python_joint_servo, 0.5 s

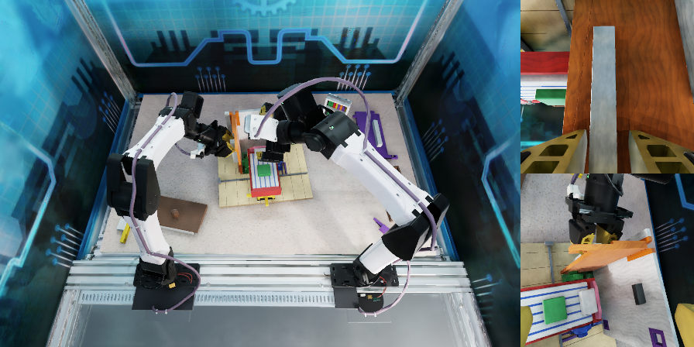R joints 41 91 99 -50 -10 -50, 309 4 323, 43 62 -66, 86 -8 50, 92. L joints -12 109 88 -51 44 -115, 384 105 158, 7 -72 -69, 99 11 0, 26. Camera -152 -7 942, 48 2 -88, 0 -100 -2
right.servo_j([0.714, 1.583, 1.728, -0.874, -0.178, -0.869])
right.gripper.move(0.092)
left.servo_j([-0.201, 1.894, 1.531, -0.889, 0.765, -2.015])
left.gripper.move(0.026)

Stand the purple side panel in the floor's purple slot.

right.servo_j([0.707, 1.581, 1.725, -0.878, -0.180, -0.862])
right.gripper.move(0.091)
left.servo_j([-0.201, 1.884, 1.532, -0.894, 0.765, -2.015])
